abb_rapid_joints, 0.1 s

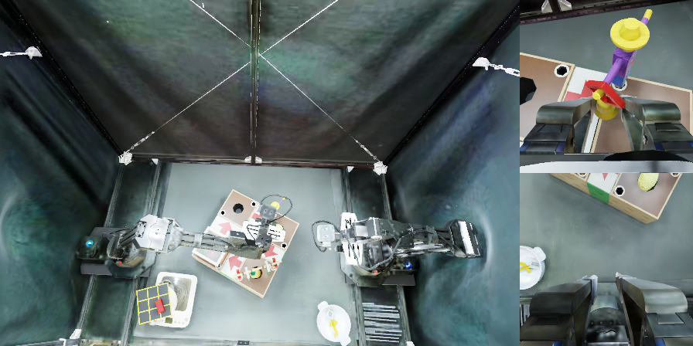R joints 0 -41 24 0 93 1, -3 -289 285, 2 22 -98, 100 0 2, 17. L joints -4 33 -20 47 74 -94, 114 -65 139, 69 -16 -71, -22 -98 1, 21. Camera -220 -21 1244, 43 -1 -90, 3 -100 3
T_ROB_R: MoveAbsJ [0.4,-41.0,24.4,-0.4,93.1,1.1], vmax, fine, tool0;
T_ROB_R: g_MoveTo 17.4;
T_ROB_L: MoveAbsJ [-3.5,33.4,-19.6,46.6,73.6,-94.4], vmax, fine, tool0;
T_ROB_L: g_MoveTo 20.7;

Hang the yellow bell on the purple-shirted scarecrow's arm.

T_ROB_R: g_MoveTo 18.3;
T_ROB_L: MoveAbsJ [-2.9,33.6,-19.5,46.9,73.4,-94.6], vmax, fine, tool0;
T_ROB_L: g_MoveTo 8.2;
